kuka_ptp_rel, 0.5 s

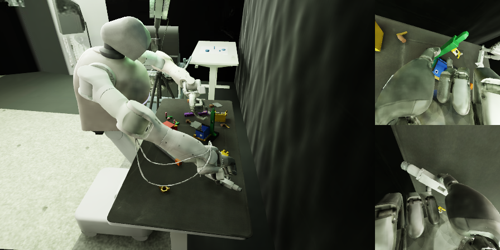R joints 87 -39 -25 37 -129 -28 30, 590 -359 48, 29 -20 -94, -75 -66 -9, 26, tips -51 -78 195, -49 -112 195, -28 -80 96, -7 -84 89, 10 -90 78. L joints 66 -47 12 90 132 -40 6, 509 78 149, 85 -40 -35, -48 -85 -20, 30, tips -44 74 195, -42 112 194, -26 77 97, -6 79 93, 13 85 83. Camera 473 -1095 816, -6 84 -53, 100 7 0

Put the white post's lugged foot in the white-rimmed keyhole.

R: PTP_REL {A1 -0.85, A2 -0.14, A3 1.22, A4 1.26, A5 3.36, A6 0.41, A7 -1.26}
R: GRIP(0.0)
L: GRIP(33.5)
